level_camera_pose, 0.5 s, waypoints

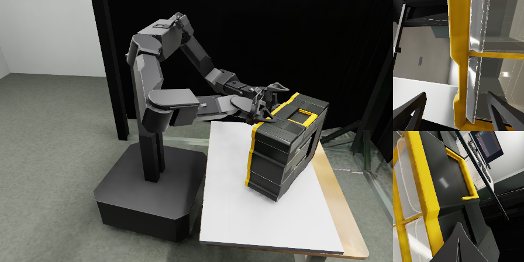R 296 572 914, 94 34 -8, 23 -77 -60, 0. L 398 581 1100, 74 -22 -64, 18 97 -14, 79. Base. Camera 888, 0 56 83, 100 0 0
R574643478594534492523423440000 L599645525574478436518597486079 B500500500

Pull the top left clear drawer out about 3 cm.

R572648478592539492527425440000 L601642525574478437517598487055
